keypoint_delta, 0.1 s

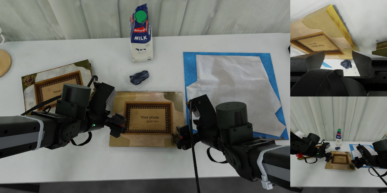R 110 636 216, -45 74 50, -87 -24 -42, 58. L -100 646 248, 46 80 39, -84 24 49, 60. Camera 702, -2 90 44, 100 2 0

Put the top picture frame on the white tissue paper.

R497501505508507497495501496 L498496490492501505504496506
